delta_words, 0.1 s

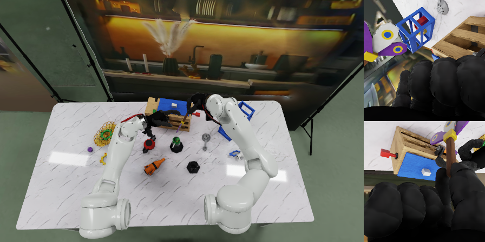R 34 942 595, -80 56 -21, -11 -48 -87, 9, tips 7 -137 187, 9 -166 189, 10 -130 121, 20 -128 110, 29 -125 98. L -41 1050 578, 86 24 -45, 35 38 86, 91, tips -81 101 175, -78 217 179, -16 137 116, -2 136 108, 9 134 100. Camera 1298, 0 87 50, 100 0 0

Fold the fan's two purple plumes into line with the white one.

R right 0 close 9t500500500i500500500 L right 18 down 6 near 8 tipaway 0 open 2t500500500i501500500
